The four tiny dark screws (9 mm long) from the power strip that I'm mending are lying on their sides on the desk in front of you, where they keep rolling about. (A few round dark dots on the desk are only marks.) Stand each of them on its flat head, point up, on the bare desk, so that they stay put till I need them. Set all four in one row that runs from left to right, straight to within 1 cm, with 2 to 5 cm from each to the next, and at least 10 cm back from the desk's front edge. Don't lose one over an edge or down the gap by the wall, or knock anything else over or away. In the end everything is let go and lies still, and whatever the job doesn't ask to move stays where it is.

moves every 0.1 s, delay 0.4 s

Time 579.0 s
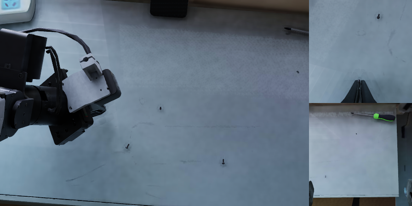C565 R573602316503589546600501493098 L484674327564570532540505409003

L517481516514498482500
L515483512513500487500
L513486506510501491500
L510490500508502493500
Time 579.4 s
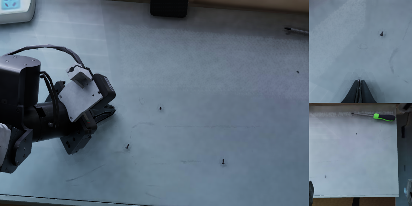C565 R573602316503589546600501493098 L487677328573555540550497413003

L506493497506503495500
L505493496505503496500
L505494495504503496500
L504495493503503497500
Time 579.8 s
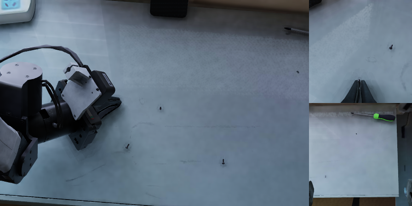C565 R573602316503589546600501493098 L489677332576545546553498415003

L503497493502503497500
L503498492502503497500
L504498492502503497500
L503499492501503498500
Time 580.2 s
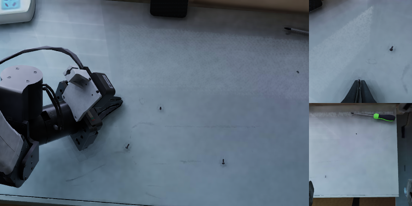C565 R573602316503589546600501493098 L490677332577542547553500415003

L503499492500502498500
L503500491499502498500
L503500491499502498500
L503500492499502498500
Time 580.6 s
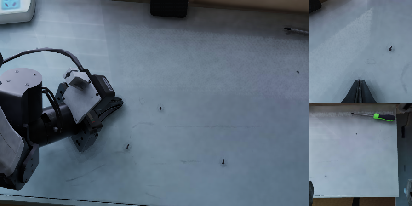C565 R573602316503589546600501493098 L490677332578541548552501415003

L502500492499502498500
L502500492499502498500
L503500491498502498500
L503500491498502498500
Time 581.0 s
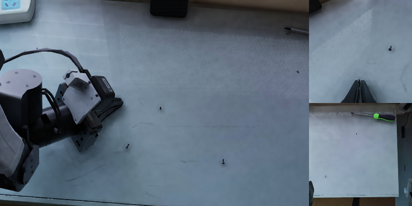C565 R573602316503589546600501493098 L490677332578540548552501415003

L503500491498502498500
L502500492498502498500
L502500492498502498500
L503500491498502498500
